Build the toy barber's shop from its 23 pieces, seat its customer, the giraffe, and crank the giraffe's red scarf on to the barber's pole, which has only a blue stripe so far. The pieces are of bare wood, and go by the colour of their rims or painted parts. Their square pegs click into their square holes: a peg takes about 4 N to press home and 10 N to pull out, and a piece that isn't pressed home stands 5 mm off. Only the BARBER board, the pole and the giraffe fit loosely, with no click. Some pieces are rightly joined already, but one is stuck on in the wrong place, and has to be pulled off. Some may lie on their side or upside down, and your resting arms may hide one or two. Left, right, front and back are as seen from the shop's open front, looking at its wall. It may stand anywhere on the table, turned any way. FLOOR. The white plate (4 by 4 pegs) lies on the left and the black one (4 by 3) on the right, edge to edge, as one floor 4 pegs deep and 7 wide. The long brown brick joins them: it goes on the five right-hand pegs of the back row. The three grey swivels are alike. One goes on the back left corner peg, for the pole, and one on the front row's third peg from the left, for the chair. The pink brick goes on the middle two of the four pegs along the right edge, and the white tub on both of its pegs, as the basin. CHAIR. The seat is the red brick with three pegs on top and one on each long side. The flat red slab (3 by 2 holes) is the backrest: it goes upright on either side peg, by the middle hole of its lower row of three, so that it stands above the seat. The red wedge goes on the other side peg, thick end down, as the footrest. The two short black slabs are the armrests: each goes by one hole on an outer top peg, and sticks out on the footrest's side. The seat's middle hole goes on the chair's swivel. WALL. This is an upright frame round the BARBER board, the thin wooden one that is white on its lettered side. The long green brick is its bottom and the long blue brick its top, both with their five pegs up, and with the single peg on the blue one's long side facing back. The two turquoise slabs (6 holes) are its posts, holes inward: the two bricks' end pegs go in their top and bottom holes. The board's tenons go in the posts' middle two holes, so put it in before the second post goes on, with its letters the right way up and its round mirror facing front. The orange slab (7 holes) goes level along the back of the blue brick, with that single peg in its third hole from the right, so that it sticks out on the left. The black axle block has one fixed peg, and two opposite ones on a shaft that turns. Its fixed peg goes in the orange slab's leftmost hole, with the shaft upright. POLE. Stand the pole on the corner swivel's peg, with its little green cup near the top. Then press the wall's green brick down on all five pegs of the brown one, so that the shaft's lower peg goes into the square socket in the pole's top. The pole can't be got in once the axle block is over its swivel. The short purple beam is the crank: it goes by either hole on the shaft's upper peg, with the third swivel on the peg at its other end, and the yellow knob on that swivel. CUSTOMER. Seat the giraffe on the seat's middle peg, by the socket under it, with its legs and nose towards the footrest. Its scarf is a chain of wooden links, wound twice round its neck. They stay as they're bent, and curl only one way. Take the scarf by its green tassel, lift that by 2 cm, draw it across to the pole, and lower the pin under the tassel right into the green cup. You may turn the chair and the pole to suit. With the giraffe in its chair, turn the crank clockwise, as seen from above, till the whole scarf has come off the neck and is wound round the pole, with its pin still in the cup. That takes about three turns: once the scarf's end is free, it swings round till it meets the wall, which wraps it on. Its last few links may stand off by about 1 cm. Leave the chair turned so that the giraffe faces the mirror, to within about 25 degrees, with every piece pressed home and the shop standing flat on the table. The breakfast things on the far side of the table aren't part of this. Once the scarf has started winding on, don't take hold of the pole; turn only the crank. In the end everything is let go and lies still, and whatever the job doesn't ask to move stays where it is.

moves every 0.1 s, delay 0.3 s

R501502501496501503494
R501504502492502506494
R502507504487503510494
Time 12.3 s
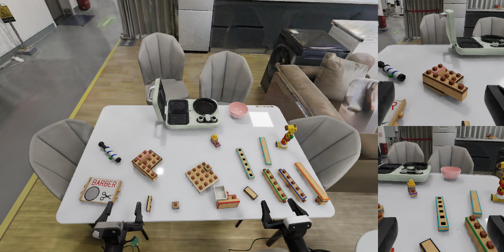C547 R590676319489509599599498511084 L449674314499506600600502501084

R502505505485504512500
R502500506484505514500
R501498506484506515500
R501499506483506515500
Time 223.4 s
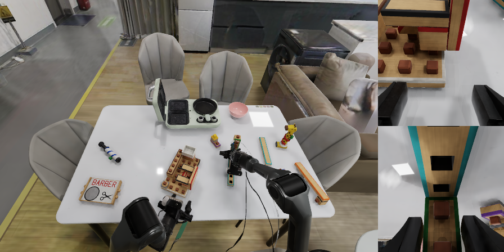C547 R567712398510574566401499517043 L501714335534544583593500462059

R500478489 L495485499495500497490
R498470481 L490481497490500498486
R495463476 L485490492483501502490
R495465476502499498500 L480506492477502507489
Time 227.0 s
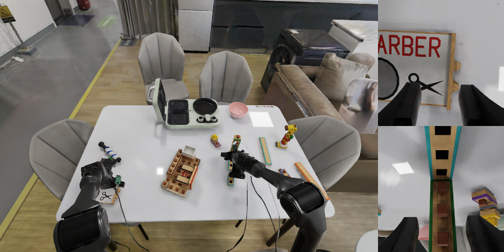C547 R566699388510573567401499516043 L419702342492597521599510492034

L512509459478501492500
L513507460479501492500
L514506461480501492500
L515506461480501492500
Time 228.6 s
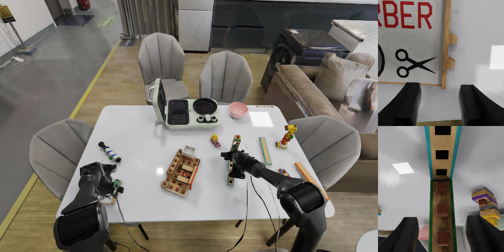C547 R566699388510573567401499516043 L421705333498600504600502491034

hold
hold
hold
L500508500
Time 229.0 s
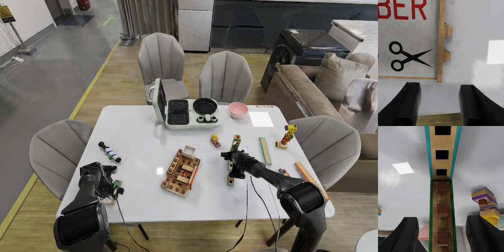C547 R566699388510573567401499516043 L421705332499600502600501491034

L500516500
L500515500
L500516499
L501516499
L501516499
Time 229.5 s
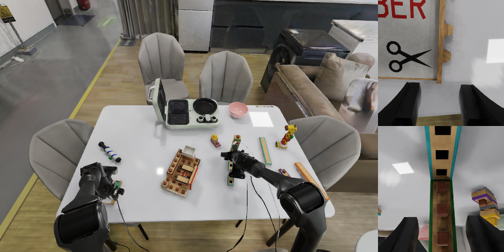C547 R566699388510573567401499516043 L421707332500600501600500491034

L501515499
L501513499
L501509499
L502509499
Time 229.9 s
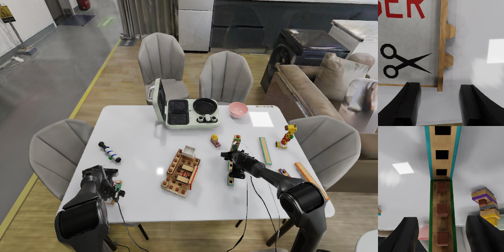C547 R566699388510573567401499516043 L421712332500600501600501491034

L502510499
L502511499
L502509499
L502506499
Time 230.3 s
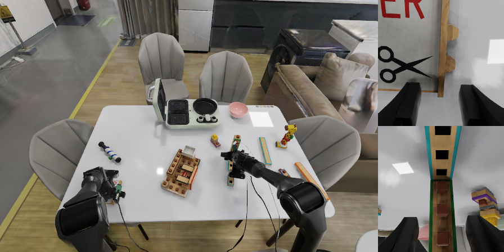C547 R566699388510573567401499516043 L421714332499600501600501491034

L502504500
L502503499501500500466
L502503499501500499466
L502502500500500499482
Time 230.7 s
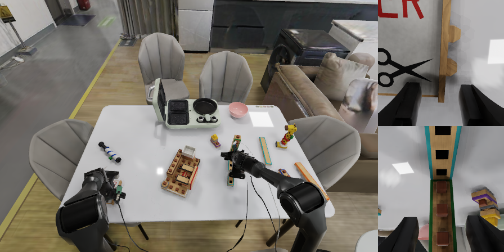C547 R566699388510573567401499516043 L421716332499600501600501491034

hold
hold
hold
hold
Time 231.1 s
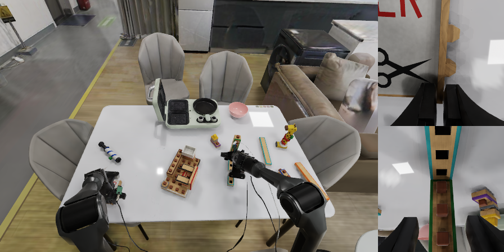C547 R566699388510573567401499516043 L421717332499600501600501491005

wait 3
L501494500
L500488500
L500481501
L499473500
L498471501
L497471502502501502496
L496479502502500502496
L496486501
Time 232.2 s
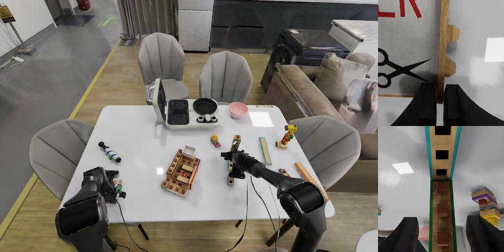C547 R566699388510573567401499516043 L422713331501600499600499492005

L496490501
L496491501502500502496
L495491501502500502496
L495491501502500502496
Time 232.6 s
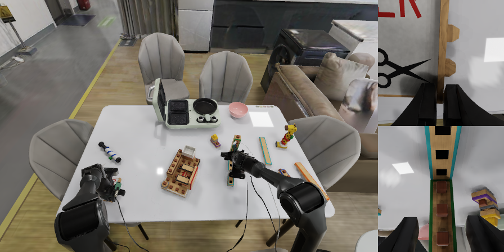C547 R566699388510573567401499516043 L422709331501600500600499491005

L496493501
L497495501
L497498501
L498499500
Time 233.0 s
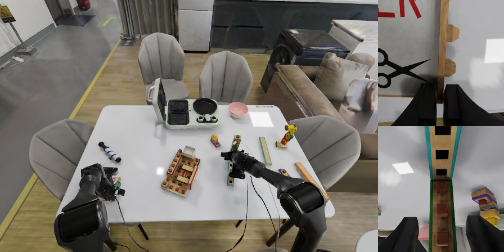C547 R566699388510573567401499516043 L422708332501600501600499491005

hold
hold
hold
hold
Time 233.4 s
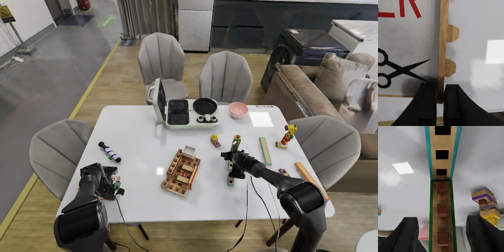C547 R566699388510573567401499516043 L422707332500600502600500491005

R496497496501496502494 L500498499502504503496
R492494492503492505494 L501496498503507505496
R485491484504487508492 L502495497505512508496
R481489481505484510495 L504496497506516509496
R479488475506482512500 L505495498508520511496
R477488471506481513500 L505495499509521512496
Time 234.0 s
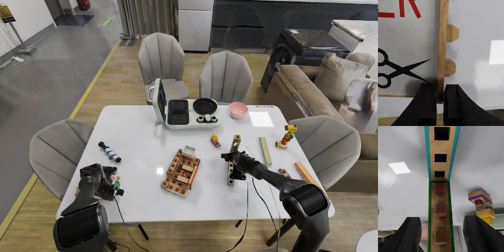C547 R565698385505573568401496512037 L421705331497600503599503488005

R476489468505481514500 L505495500509521512496
R475489466504481514500 L505495502508520511496
R481492476503486511500 L503497503506515508496
R479493475502486512500 L504497504507515508496
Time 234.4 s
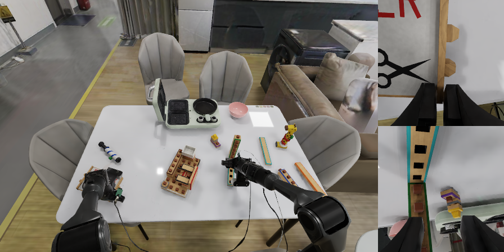C547 R559694376483568571402485492033 L423703329487598512594516470005

R476494472501486514500 L505496504508517509496
R479496477500488512500 L505497505507514508496
R474495480500487513500 L505497505507516509496
R469493482500485515500 L507496506508518510496
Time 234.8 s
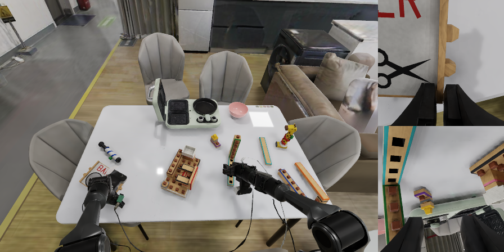C547 R554690365464562570407476474033 L424700328481596521586527456006

R461491484500483517500 L509495506509521511496
R456490488500481518500 L511494506510522511496
R455489491500481518500 L512494507511522511496
R454490492499480518500 L513494507511523511496
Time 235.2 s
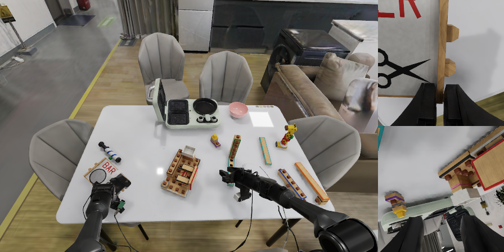C547 R545687357444556562417466456033 L426698327475592532572539443006

R455487491499480519500 L514495509511523511496
R457485488498480520500 L515495510510523511496
R459483486498480520500 L517495516510523511496
R461481484497480521500 L518495520510524511496
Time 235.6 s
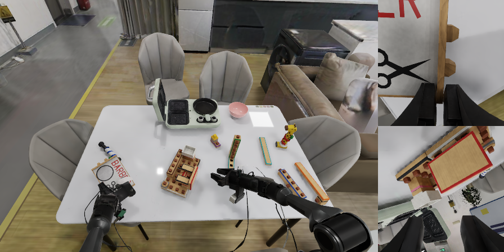C547 R534685353428548550431458441033 L429696326473586544556551434006

R464482486497483520500 L520495526510525510496
R466482488497485519500 L522496529509525509496
R470485493497490516500 L525496531509526508496
R474487497496493514500 L527499530508526508496
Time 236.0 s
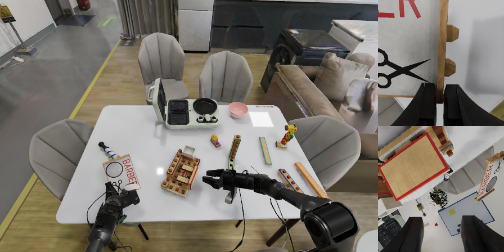C547 R523682347413537531453449428033 L433695327474579556533561428006

R482489501496497512500 L530501528507526508496
R488489504496499511500 L533501527507526507496
R492488505496501511500 L536501525507526506496
R493488506496501511500 L538501523508526505496
